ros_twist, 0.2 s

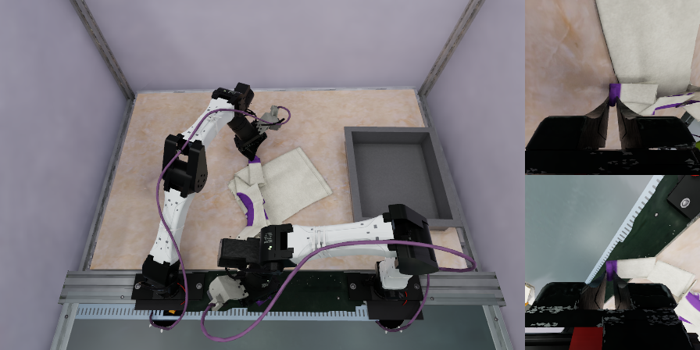R -43 36 112, -40 25 -88, 82 53 -21, 11. L 417 74 47, -12 -47 -87, -93 -26 27, 12. Camera -173 7 947, 50 3 -87, 1 -100 -3

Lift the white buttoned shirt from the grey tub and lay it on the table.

right_twist: {linear: {x: 0.000, y: 0.000, z: 0.000}, angular: {x: 0.00, y: 0.00, z: 0.00}}
right_gripper: {position: 0.000}
left_twist: {linear: {x: 0.001, y: 0.002, z: 0.056}, angular: {x: 0.00, y: 0.01, z: -0.01}}
left_gripper: {position: 0.000}
